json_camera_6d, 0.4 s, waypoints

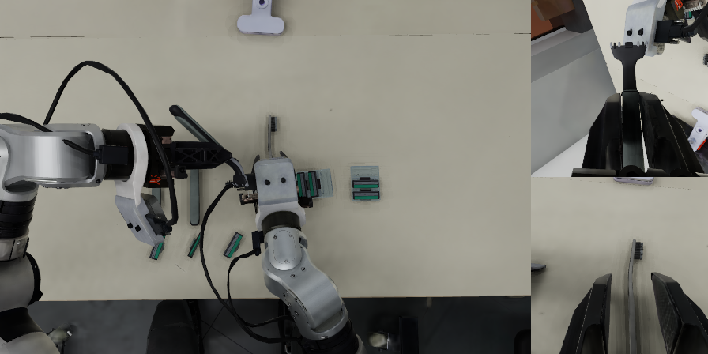R 7 -23 814, -12 -76 64, 99 -15 1, 29. L -52 -24 635, 81 -1 59, -59 -7 80, 13. Camera 852, 0 -19 -98
{"right": {"position": [0.007, -0.023, 0.814], "rotation": [-0.084, -0.633, -0.770, 0.989, -0.145, 0.012], "gripper": 0.029}, "left": {"position": [-0.052, -0.024, 0.635], "rotation": [-0.034, 0.997, 0.067, -0.591, -0.074, 0.803], "gripper": 0.013}}

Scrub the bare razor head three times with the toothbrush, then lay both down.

{"right": {"position": [0.010, -0.020, 0.863], "rotation": [-0.100, -0.733, -0.673, 0.990, -0.142, 0.008], "gripper": 0.028}, "left": {"position": [-0.052, -0.024, 0.635], "rotation": [-0.034, 0.997, 0.067, -0.592, -0.074, 0.802], "gripper": 0.000}}
